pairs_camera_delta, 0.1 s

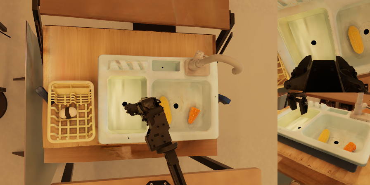R 3 53 681, -19 4 98, 96 23 17, 52. Camera 796, 22 -4 -97

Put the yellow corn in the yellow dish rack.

position x=+39 y=+0 z=+1 rotation rx=+1.9 ry=-0.6 rz=-4.5 grip=+1
